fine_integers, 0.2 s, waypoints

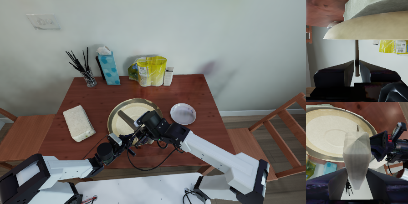R 238 -26 239, 47 50 -73, -72 69 1, 31. L 264 20 145, 72 -67 -18, 68 73 0, 9. Camera -71 -67 831, 63 -3 -77, -5 -100 0
23791,-2564,23937,-9473,22275,3942,3088,26434,1992,14490,6545,16571,-5492,909

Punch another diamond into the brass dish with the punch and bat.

25797,-5036,24177,-9891,22908,3601,0,28903,-264,15988,6315,16199,-5546,0
